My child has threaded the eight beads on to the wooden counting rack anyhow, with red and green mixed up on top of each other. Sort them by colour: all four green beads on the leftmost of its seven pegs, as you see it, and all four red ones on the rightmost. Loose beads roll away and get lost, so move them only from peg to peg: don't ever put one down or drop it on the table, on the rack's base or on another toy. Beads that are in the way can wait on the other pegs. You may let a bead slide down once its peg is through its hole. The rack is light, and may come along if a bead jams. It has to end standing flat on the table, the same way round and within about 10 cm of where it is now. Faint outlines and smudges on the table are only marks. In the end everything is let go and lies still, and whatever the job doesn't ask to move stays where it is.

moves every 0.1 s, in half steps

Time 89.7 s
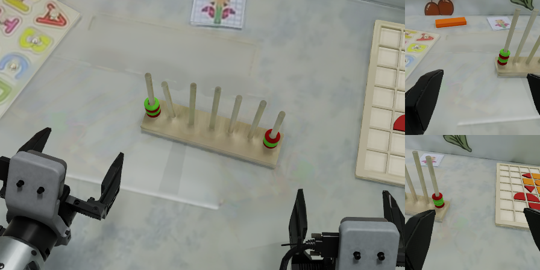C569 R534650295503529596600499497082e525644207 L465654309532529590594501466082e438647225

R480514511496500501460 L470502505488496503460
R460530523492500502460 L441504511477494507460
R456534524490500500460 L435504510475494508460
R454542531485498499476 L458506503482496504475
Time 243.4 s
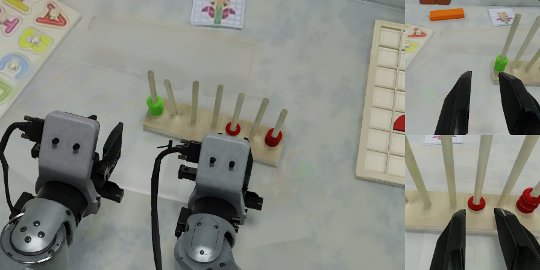C569 R506670317520542589598501478025e518642236 L471654316526542587596501471026e437647241

R494504511498500500500
R498506519
R505506523
R510506518
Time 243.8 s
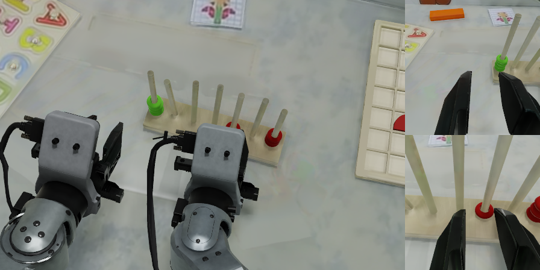C569 R505670320519542589598500479025e517641238 L471654316526542587596501471026e437647241

R509506514
R506504507
R503502505
R503500503500500500485
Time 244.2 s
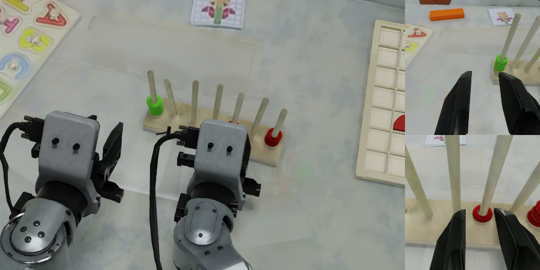C569 R506671321519542589598500479022e517640240 L471654316526542587596501471026e437647241

R502500502500500500485
R502500502500500500492
R502498502500500500492
R502500502500500500492
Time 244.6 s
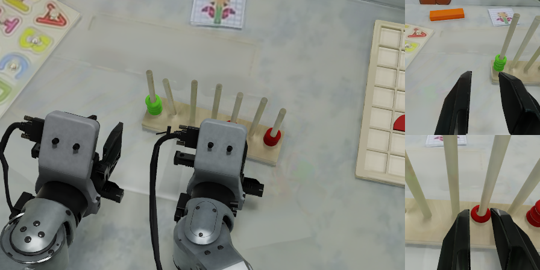C569 R506671321519542589598500479018e517640240 L471654316526542587596501471026e437647241

R504482501
R506468499
R504438499
R505424497
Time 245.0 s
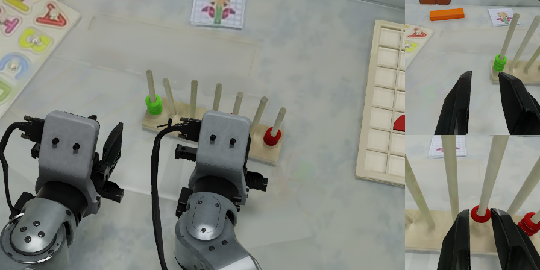C569 R507664321519542589598500479018e519640240 L471654316526542587596501471026e437647241

R507410496
R506404499
R506414499
R507426496
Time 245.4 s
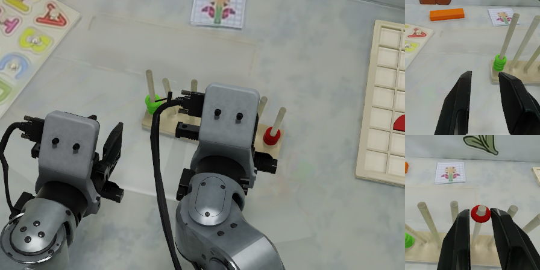C569 R507648322519541589598500479018e520638243 L471654316526542587596501471026e437647241

R509452494498498500490
R513470493
R526488488498488500490
R536494486500484500490
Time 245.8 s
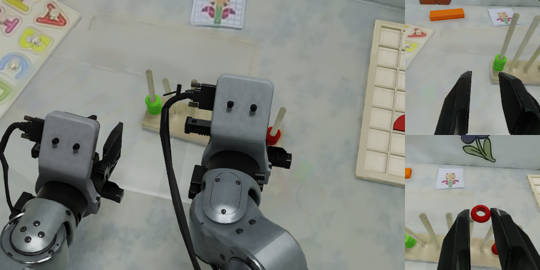C569 R511643320516542589599499483018e522637244 L471654316526542587596501471026e437647241

R530498487500486500490
R518500490500486502490
R519504492500488502490
R523506491500490500490
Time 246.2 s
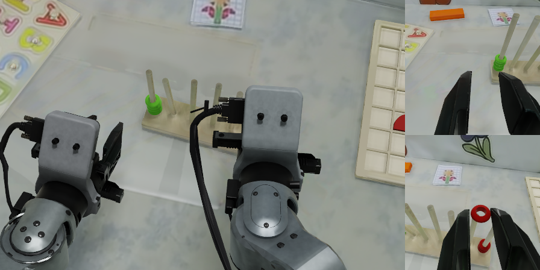C569 R515643318508542590600499492018e529638241 L471654316526542587596501471026e437647241

R517504492500492502490
R517502492500494502490
R513502495
R514504497500498502490
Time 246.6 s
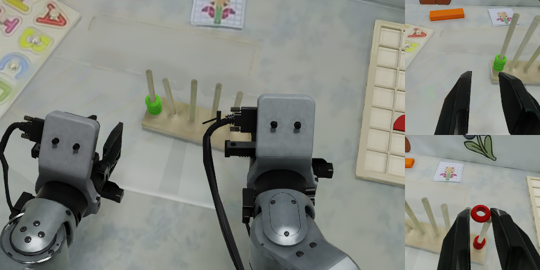C569 R516644317504542590600499496018e533638239 L471654316526542587596501471026e437647241

R516506497500496502490
R518506496
R512502499
R508500500
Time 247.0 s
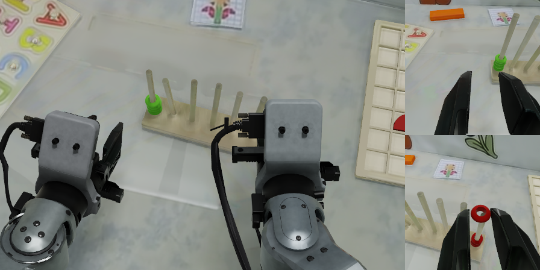C569 R518645317501542591600500499018e535638238 L471654316526542587596501471026e437647241

R508500500
R508500500
R508500500
R508500500
R508498500
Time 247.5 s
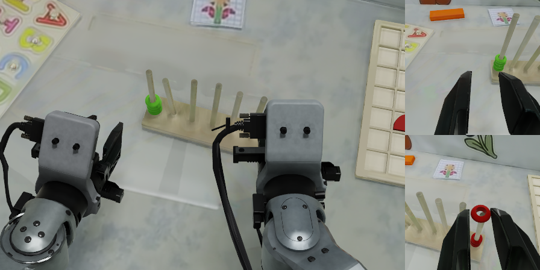C569 R518645317502542591600500498018e535638238 L471654316526542587596501471026e437647241

R506498501
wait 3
R500500500
R498502502
hold
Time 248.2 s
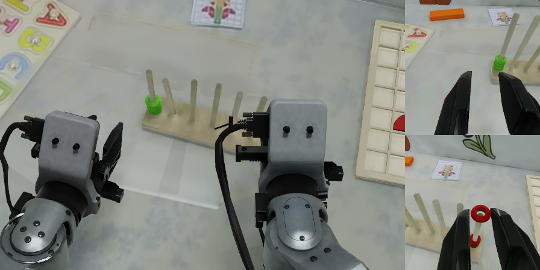C569 R519645317502542591600500498018e535638238 L471654316526542587596501471026e437647241

hold
R498504500
R498504500
R498504500
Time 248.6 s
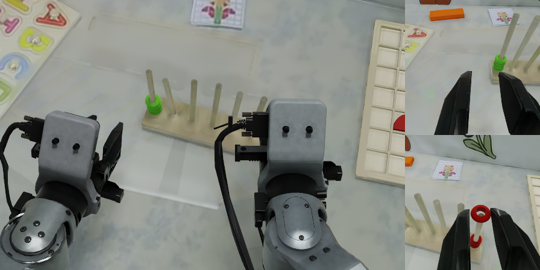C569 R518646317502542591600501498018e535638238 L471654316526542587596501471026e437647241

R500504500
R500504500
R500506500
R502506500
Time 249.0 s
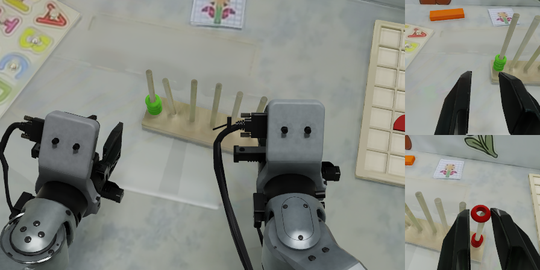C569 R518646317501542591600501498018e535638237 L471654316526542587596501471026e437647241

R502506500
R502508500
R504510499
R502510500
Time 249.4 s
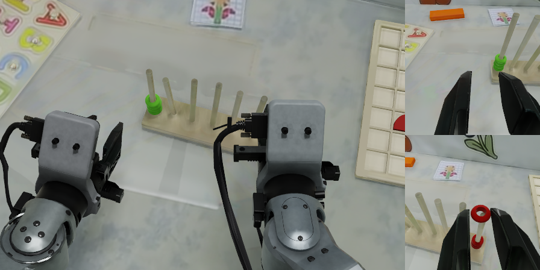C569 R518646317501541591600502498018e535638237 L471654316526542587596501471026e437647241

R502510498
R503510497
R502510498
R502510498
R501510496
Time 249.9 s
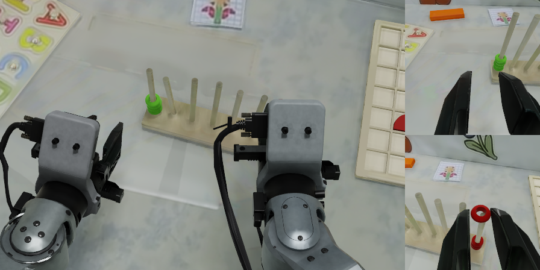C569 R518646317501541591600502498018e535638237 L471654316526542587596501471026e437647241

R501510496
R501508496
R502508498
R502508498
R502506498
R502506498
R502506498
R502506498
R502506498
R502504498
R502504498
R502506498
R502506498
R502506498
R502490498
R502476498
R502478500
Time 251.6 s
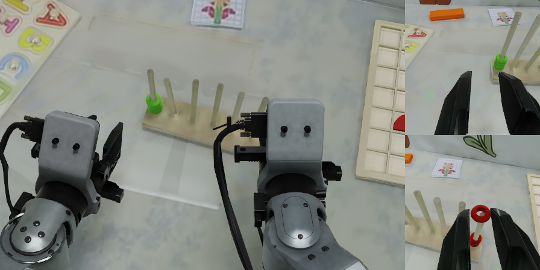C569 R519647316502544590600499498018e535638238 L471654316526542587596501471026e437647241

R500484502
R495484507507500505490
R496484509509500504490
R496480511511500504490
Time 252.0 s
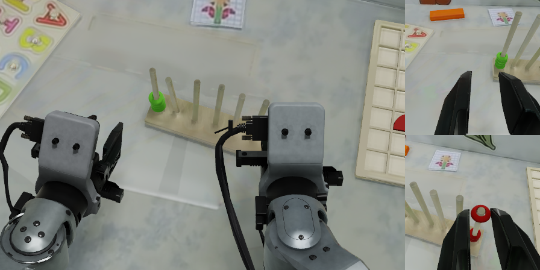C569 R519649315502547588600499498018e535638238 L471654316526542587596501471026e437647241

R494478510511498504490
R496474511511500504490
R496472511511500502490
R498472511511500502490
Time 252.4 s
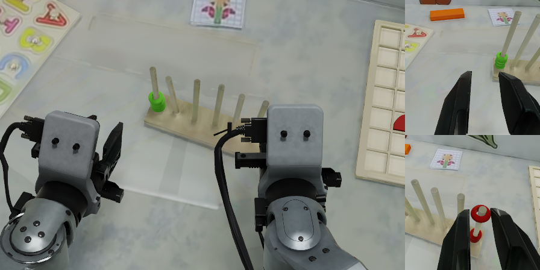C569 R519649315502547588600499499018e535638237 L471654316526542587596501471026e437647241

R496472511511500504490
R496476511509500504490
R497482507507500503490
R499490504
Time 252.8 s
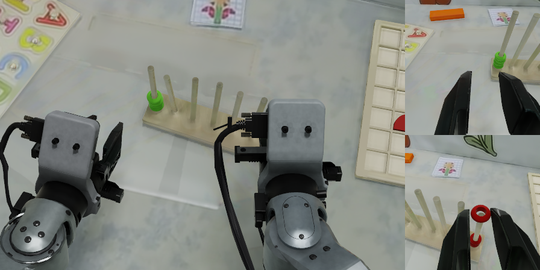C569 R518646317501543590600500499018e535638238 L471654316526542587596501471026e437647241

R500494502
hold
hold
hold
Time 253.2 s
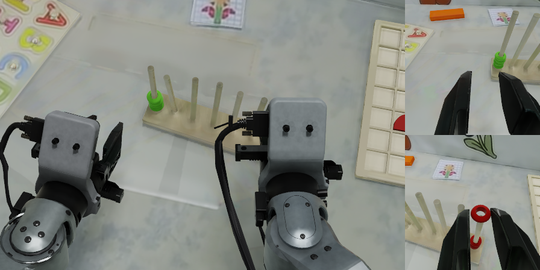C569 R518645317501543590600501498018e535638238 L471654316526542587596501471026e437647241

hold
R502502498500504500490
R503502495500510498490
R503504495500510498490
R503506497
R502508498
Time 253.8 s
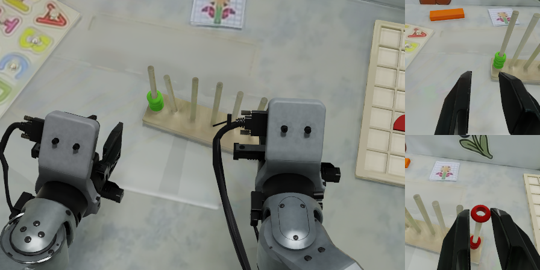C569 R519645317505542591600501494018e533638238 L471654316526542587596501471026e437647241

R500508498
R500510498
R500512498
R500514498
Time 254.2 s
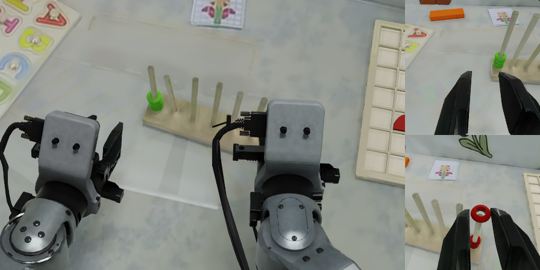C569 R519646317505542591600500494018e533639238 L471654316526542587596501471026e437647241

R500514498
R500510498
R500508498
R500506498
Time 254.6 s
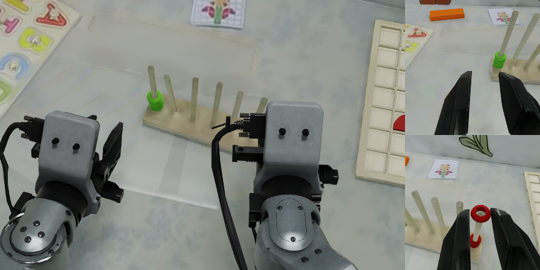C569 R519647317505542591600500494018e533639237 L471654316526542587596501471026e437647241

R500506498
R500506498
R502504500
hold
hold
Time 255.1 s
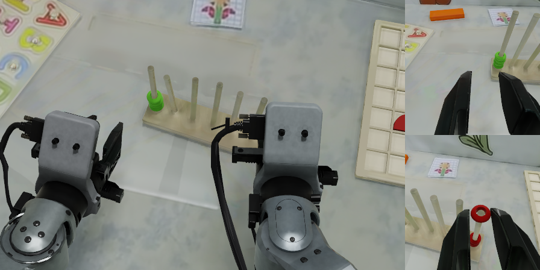C569 R519647316506543590600500494018e533639237 L471654316526542587596501471026e437647241

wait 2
R500506500
R500512500
R500510500500500500514
R500504500500498500507
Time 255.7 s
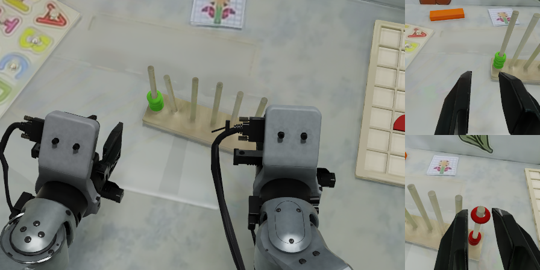C569 R519649316506543590600500494024e533639236 L471654316526542587596501471026e437647241

hold
hold
hold
hold
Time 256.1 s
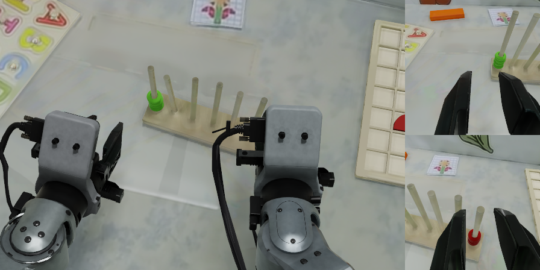C569 R519649316505543590600500494025e534639236 L471654316526542587596501471026e437647241

hold
R498500482
R496500464
R497496448
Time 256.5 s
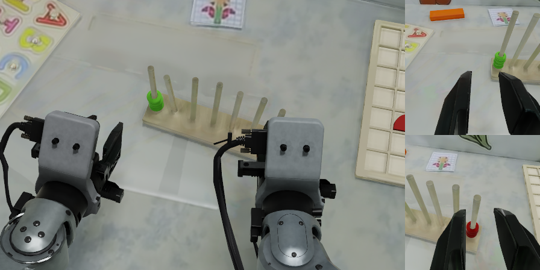C569 R519650312506543590600500494025e534640233 L471654316526542587596501471026e437647241

R495492448
R494490452
R493492471
R496494474502500500519
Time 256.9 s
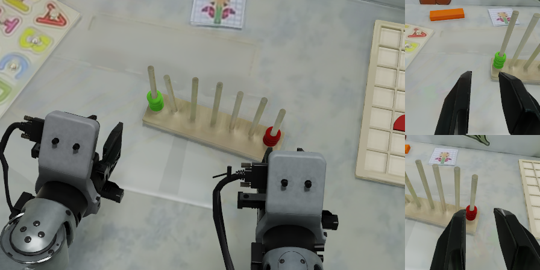C569 R519648305506542590600500494029e535642227 L471654316526542587596501471026e437647241

R499498476500500500519
R498498474500498500510
R497498478
R498498480
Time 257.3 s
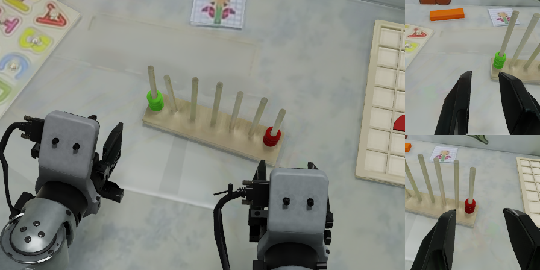C569 R519648301506542591600500494043e535642224 L471654316526542587596501471026e437647241

R498498482
R498500482
R498500482
R497500488
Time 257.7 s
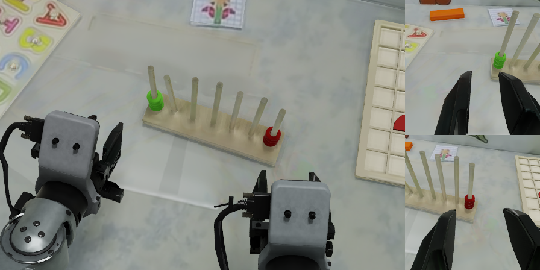C569 R519647299506541591600500494043e536642221 L471654316526542587596501471026e437647241

R496502493
R499504496
R499504496
R497502497
R497502497
R498502498
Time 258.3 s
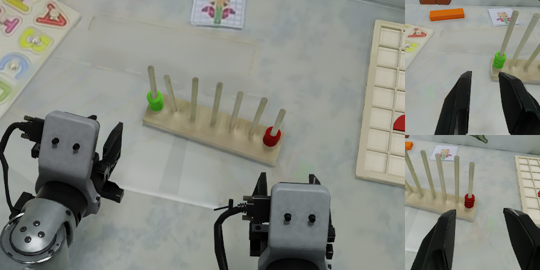C569 R519647298506542591600499494043e536642221 L471654316526542587596501471026e437647241

hold
hold
hold
hold
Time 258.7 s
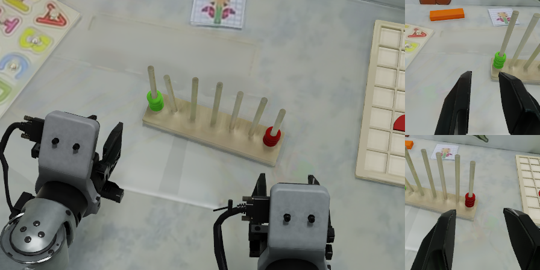C569 R519648298505542591600499494043e536642221 L471654316526542587596501471026e437647241

hold
hold
hold
hold
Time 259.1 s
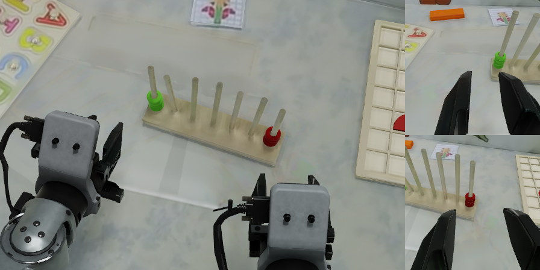C569 R519648298505542591600499494043e536642221 L471654316526542587596501471026e437647241

hold
hold
hold
hold
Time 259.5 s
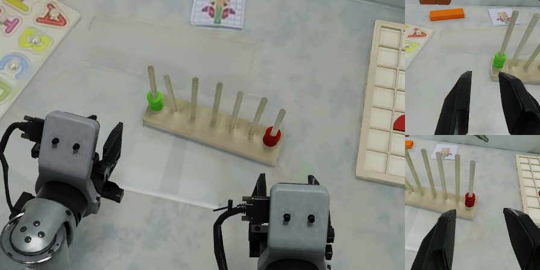C569 R519648298505542591600499494043e536642221 L471654316526542587596501471026e437647241

done
